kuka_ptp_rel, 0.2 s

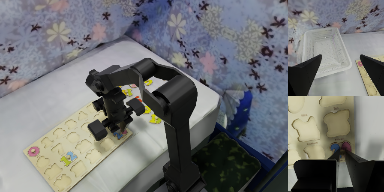R joints 5 102 61 -50 1 4, 292 -206 22, -2 -1 -100, 1 -100 1, 7. L joints 0 70 73 -43 1 0, 353 231 289, 77 -1 -64, 0 -100 1, 86. Camera -126 -18 698, 55 -38 -74, -60 -80 -3

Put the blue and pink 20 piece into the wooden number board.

R: PTP_REL {A1 -0.01, A2 -0.11, A3 -0.16, A4 0.14, A5 0.00, A6 0.18}
R: GRIP(27.1)
